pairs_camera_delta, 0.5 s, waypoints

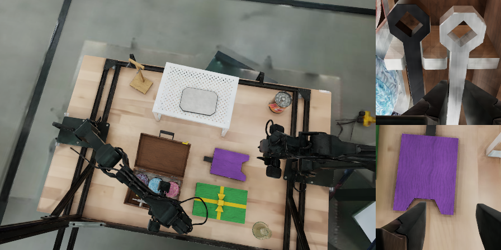R 268 101 937, -46 17 87, 17 -95 27, 34. L -136 327 1047, -31 22 92, -23 93 -30, 9. Camera 1147, 0 -27 -96

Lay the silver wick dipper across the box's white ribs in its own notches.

R: position x=+0 y=+0 z=+0 | L: position x=+0 y=+0 z=+6 rotation rx=+0.9 ry=-0.5 rz=+0.2 grip=+15
